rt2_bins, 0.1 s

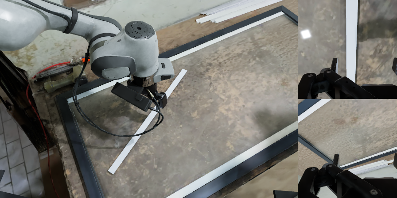R 344 -626 387, 48 -1 -88, 2 100 0, 88. L 335 -30 86, 1 -3 -100, 49 87 -2, 88. Camera -54 -78 752, 52 6 -85, 8 -100 -2

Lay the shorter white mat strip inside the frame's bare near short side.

0 128 128 128 128 128 128 0 126 125 118 130 130 127 0
